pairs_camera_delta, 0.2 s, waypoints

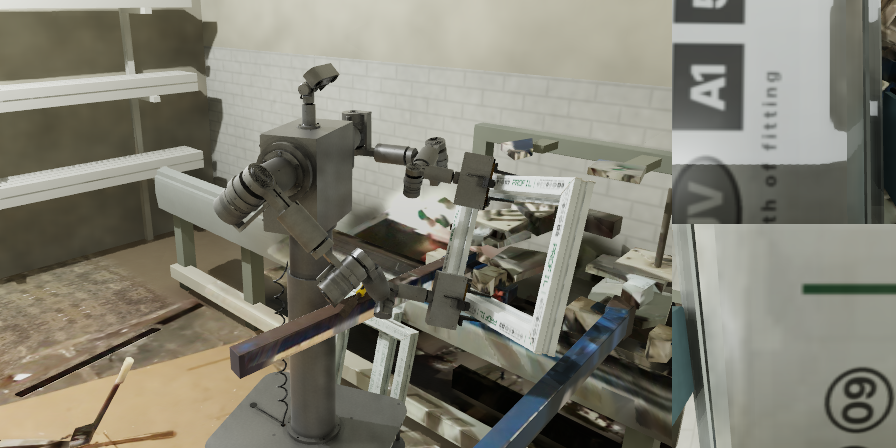R 417 238 1732, 98 21 5, -21 98 5, 63. L 495 -99 1713, 95 21 -24, -21 98 5, 63. Base. Camera 1840, 0 -94 -34

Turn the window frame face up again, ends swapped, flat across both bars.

R: position x=+3 y=+5 z=-1 rotation rx=-1.4 ry=-2.2 rz=+0.5 grip=-40 | L: position x=+6 y=+6 z=+9 rotation rx=-1.0 ry=-2.3 rz=+0.6 grip=-40 | base forward=+0 left=+0 turn_left=+0.0
